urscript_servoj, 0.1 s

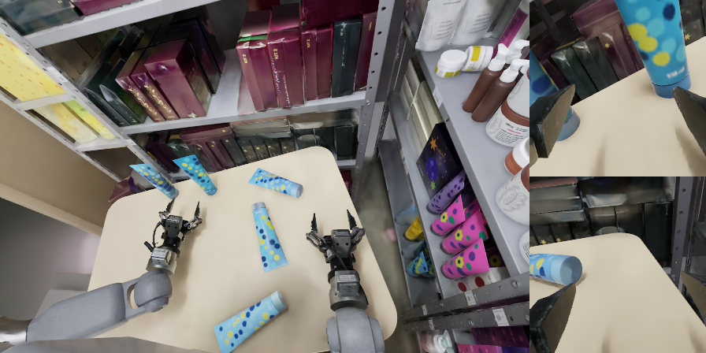R joints -99 76 33 127 12 -12 0, 424 -209 88, 95 14 -26, 15 -99 1, 88. L joints 62 -29 25 -118 -24 1 -61, 454 274 71, 98 10 -15, 3 -91 -42, 80. Camera 148 -206 728, 51 27 -82, 14 -96 -23
servoj([-1.7353, 1.3247, 0.5678, 2.2199, 0.2029, -0.2097, -0.0018]) # right
rq_move(0) # right
servoj([1.0836, -0.5110, 0.4417, -2.0647, -0.4196, 0.0244, -1.0696]) # left
rq_move(22) # left

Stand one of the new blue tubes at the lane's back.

servoj([1.0404, -0.4939, 0.4782, -2.0890, -0.3541, 0.1190, -0.9804]) # left
